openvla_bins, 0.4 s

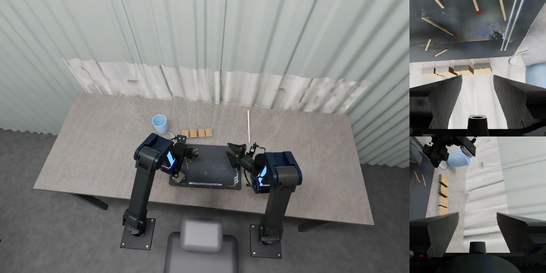R 112 59 1055, -68 -54 50, 4 -71 -70, 57. L -115 61 1226, 9 -34 94, -99 -14 5, 43. Camera 1161, 0 -48 -88

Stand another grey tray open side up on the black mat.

132 125 130 129 124 125 173 124 164 103 114 141 157 129
